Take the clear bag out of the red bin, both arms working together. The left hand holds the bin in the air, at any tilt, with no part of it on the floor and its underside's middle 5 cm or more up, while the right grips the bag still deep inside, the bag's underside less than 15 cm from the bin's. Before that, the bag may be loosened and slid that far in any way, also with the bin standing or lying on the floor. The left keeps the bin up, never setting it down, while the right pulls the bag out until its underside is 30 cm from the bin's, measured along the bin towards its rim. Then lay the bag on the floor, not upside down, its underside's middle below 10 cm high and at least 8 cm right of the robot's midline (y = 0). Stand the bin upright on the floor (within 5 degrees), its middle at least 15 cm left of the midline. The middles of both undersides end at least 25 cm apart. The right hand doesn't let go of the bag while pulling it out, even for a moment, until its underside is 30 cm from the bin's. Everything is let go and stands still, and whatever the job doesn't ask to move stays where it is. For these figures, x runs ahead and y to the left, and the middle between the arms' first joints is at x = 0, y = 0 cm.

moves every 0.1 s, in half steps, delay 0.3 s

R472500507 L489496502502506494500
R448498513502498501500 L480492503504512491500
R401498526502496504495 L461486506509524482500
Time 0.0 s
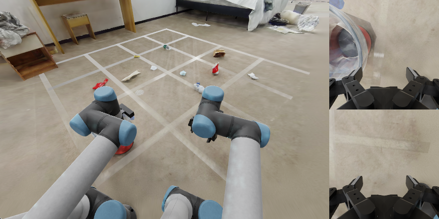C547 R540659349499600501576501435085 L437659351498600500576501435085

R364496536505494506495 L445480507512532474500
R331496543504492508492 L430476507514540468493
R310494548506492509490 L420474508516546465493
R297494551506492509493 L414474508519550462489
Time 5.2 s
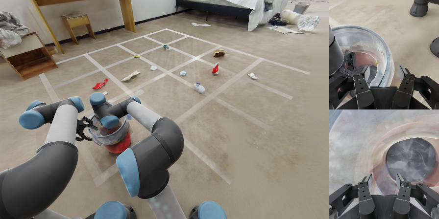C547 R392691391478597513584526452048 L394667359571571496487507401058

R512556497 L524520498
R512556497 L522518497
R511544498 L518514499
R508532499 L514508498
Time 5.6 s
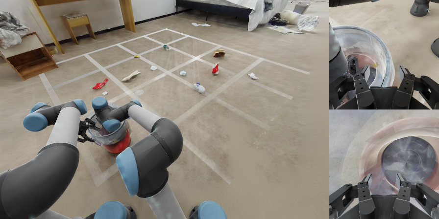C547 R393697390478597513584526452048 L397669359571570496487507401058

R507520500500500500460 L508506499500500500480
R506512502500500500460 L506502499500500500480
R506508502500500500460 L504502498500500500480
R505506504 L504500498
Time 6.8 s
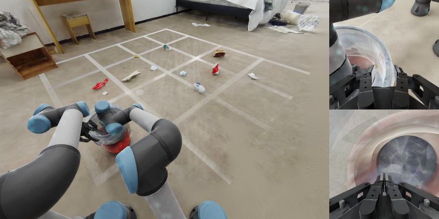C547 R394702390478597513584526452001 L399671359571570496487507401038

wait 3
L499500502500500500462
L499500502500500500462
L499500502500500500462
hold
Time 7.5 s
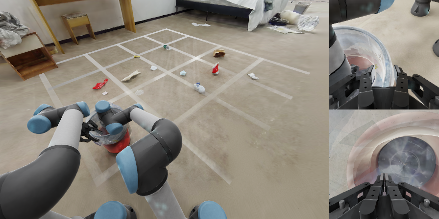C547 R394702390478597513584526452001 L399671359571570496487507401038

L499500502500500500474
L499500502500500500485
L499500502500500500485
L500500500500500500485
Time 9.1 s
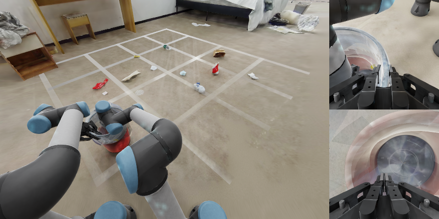C547 R394702390478597513584526452001 L399671359571570496487507401015

R500500500500500500525 L500500500500500500536
R500500500500500500512 L500500500500500500521
L500500500500500500505
hold
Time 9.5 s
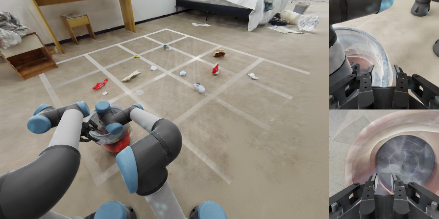C547 R394702390478597513584526452040 L399671359571570496487507401053

hold
hold
hold
hold
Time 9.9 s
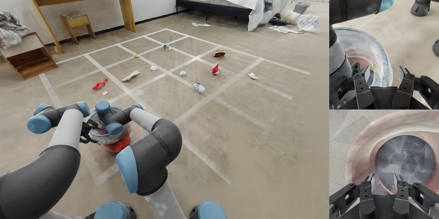C547 R394702390478597513584526452040 L399671359571570496487507401058

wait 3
R500470500 L479482502
R500440500 L456464502
R500394500 L424434505
R498352499 L395412507
R498322496502486501500 L390406508
R496306492502474501500 L390408508
R492302487502452501506 L419432505
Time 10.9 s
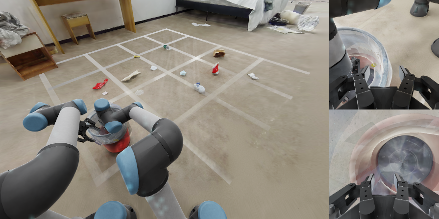C547 R394695390478597512584525452040 L393666359571570496487507401058

R490306483502436501506 L446454502
R492324481500432500509 L469474502
R493344482502434501509 L484488501
R497386488502450501500 L492494501
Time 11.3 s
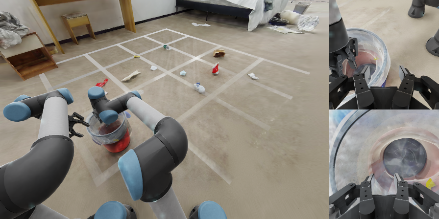C547 R393674389477597509590525463040 L382656360571570496487507401058

R499422492502468501500 L494498501
R501452496502482501500
R501472498502492501500
R502482501
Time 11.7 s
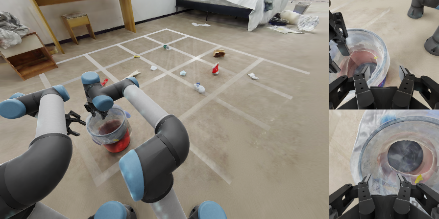C547 R392658387475597503596525487049 L380654360571570496487507401058

R502488501
R503490502
R503490502
R503490502
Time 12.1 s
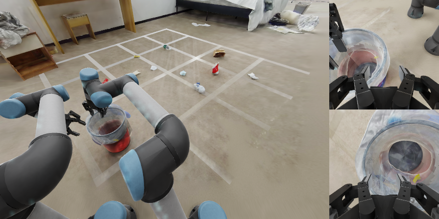C547 R392656387475597502596525490049 L380654360571570496487507401058

R503490502
R502490501
R502490501
R502490501
R502492501
R502492501
R502492501
R502494501
R502494501
R502496501
R502496501
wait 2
R496522499 L503504500
R490548500499498502500 L506510499
R478578499 L508518499
R470604500 L510524497
R460618500 L514532498
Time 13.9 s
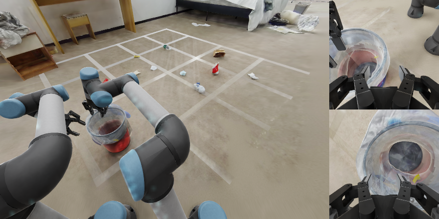C547 R392655387475597503596525490049 L380655360571570496487507401058

R454626501 L517536498
R456624499 L520538497
R458620499 L522540497
R467612498 L524538498
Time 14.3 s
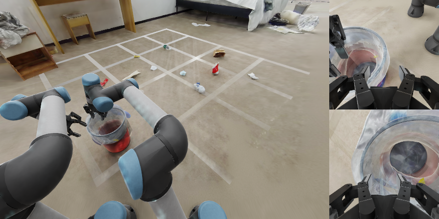C547 R388666387474596503596526491049 L381658360571570496487507401058

R475604496 L527534497
R482596497 L527530497
R488592496 L527528497
R494586495 L526524499
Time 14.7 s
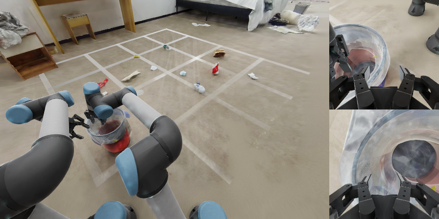C547 R384678388473596503596527491049 L383663360571570496487507401058

R499582494 L524524498
R504576495 L524522498
R506572495 L524522498
R509568494 L524520498
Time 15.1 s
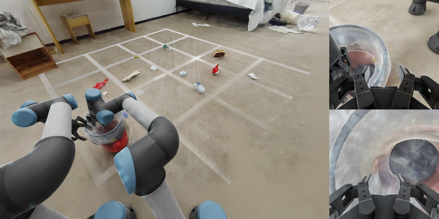C547 R383687388473596503596527491049 L386666360571570496487507401058

R511566496 L524520498
R512566497 L523518500
R514564495 L521518498
R511552496 L516512499
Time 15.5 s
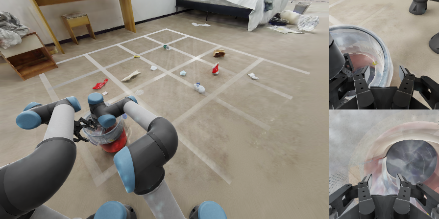C547 R383694387473596503596527491049 L389669359571570496487507401058

R508540496 L511508498
R505530496498500499460 L508504499500502500480
R504524498498500499460 L506502499500502500480
R501518498498500499460 L503500500500502500480
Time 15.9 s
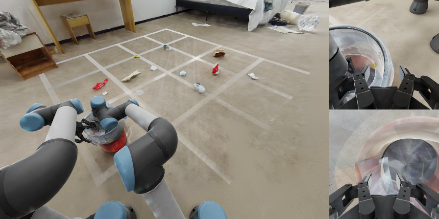C547 R385699387474596503596527491049 L391671359571570496487507401058

R501512498
R501510498498500499465 L501500498500500500492
R501508498498500499479
R501508498498500499485
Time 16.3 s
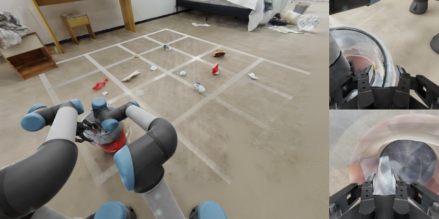C547 R385701387474596503596526491021 L391671359571570495486507401038

R501508498498500499486
R501508498498500499486
R501508498
R501508498
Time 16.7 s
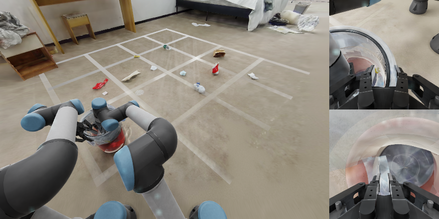C547 R385701387473596502596527491014 L391671359571570495486507401038

R501508498
R501508498
R501508498 L502500501500500500462
R501508498 L502500501500500500462
R501508498 L502500501500500500462
R501508498
R501508498 L500500500500502500474
R501508496 L499500502500502500487
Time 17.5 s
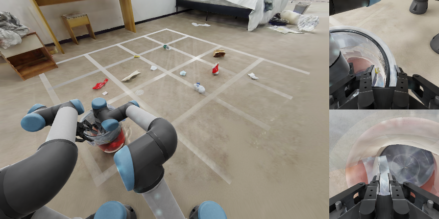C547 R385701387473596502596527491014 L391671359571570495487507401027

R501508496 L499500502500502500486
R501508496 L499500502500500500486
R501508496
R501508496
R501508496
R501508496
R501508496
R501508496
R501508496
R501508496
R501508496
R501508496
R501508496
R501508496
R501492496 L500482503
R501476496 L500466503
R501446496 L502436501
R500418497 L502410501
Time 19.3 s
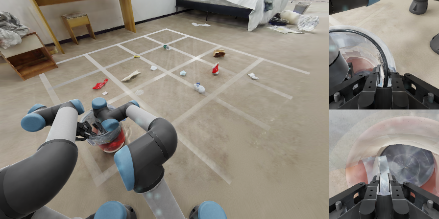C547 R385701387473596503596527491014 L391671359571570495487507401014

R508380499501500508490 L517396498504502508490
R517354500504500515490 L533388492505502516490
R540330507508500526490 L557406487510502527490
R556314515511500536490 L573424482511500536490
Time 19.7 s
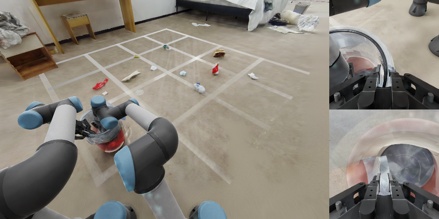C547 R385694387474597502596526491014 L392664359571570495487506401014

R582314506514500545490 L591458478514500545490
R604316498515500551490 L603486472515500551490
R627330487517500555490 L607512470515500554490
R644342480517500558490 L610530470517500555490
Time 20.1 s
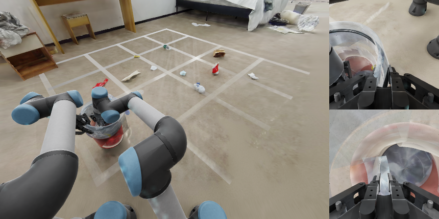C547 R390675388464593504593537491014 L398653357562578497485508401014

R657354473517500555490 L601542471515500554490
R667364467516500552490 L594548475515500551490
R662360463513500542490 L574544481512500541490
R656354461511500533490 L558538486509500532490
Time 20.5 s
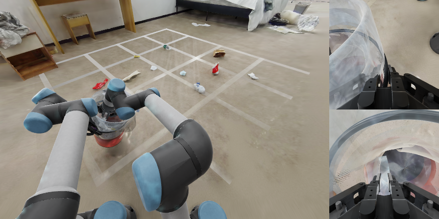C547 R406656387444582509582557494014 L412655354543590502483511402014

R640340462508500523490 L537526490507500520490
R629330464505500514490 L522516494503500512490
R618324466504500508490 L511508498502500507490
R609322467 L504504501
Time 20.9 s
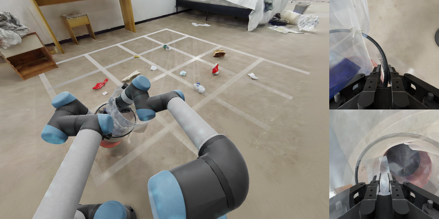C547 R425640383431571513571570497014 L420660351527596506481512403014

R594342470
R579362474
R554402481
R532436487
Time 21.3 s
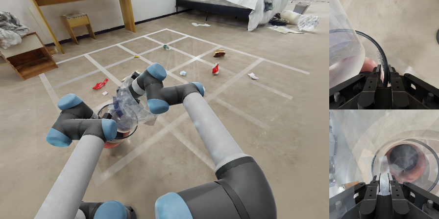C547 R439620380429569514569572497014 L422661351525597507481512403014

R517462490
R508478493
R504486495
R502488497
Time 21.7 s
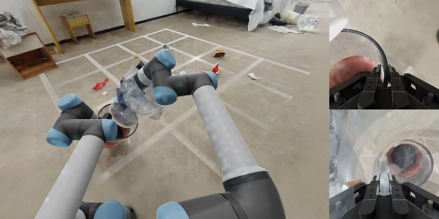C547 R445609378428568514569572498014 L422661351524597507481512403014

R500490497
R500492497
R500494497
R500494497
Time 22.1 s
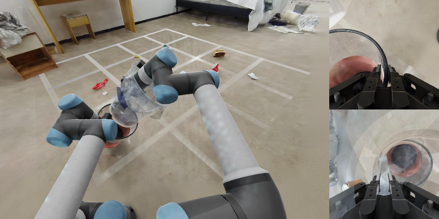C547 R446608378428568514569573498014 L422661351524597507481512403014

R500494497
R500494497
R500496497
R500496497
R498496499
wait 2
R527506500498500496490 L492498501499500494490
R555514503497500490490 L482498504497500490490
R605528506495500484490 L464500508496498482490
R646540509494500478490 L450500513494498475490
R680548509493500472490 L436502515491498468490
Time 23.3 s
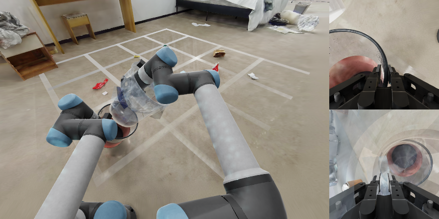C547 R447608378429569514569572498014 L421661351525596507481512403014

R699554511493500470490 L427502518490498463490
R708556508492500467490 L421502519490500460490
R713558509492500467490 L418502519489500457490
R711570508491500466490 L417502521489500457490
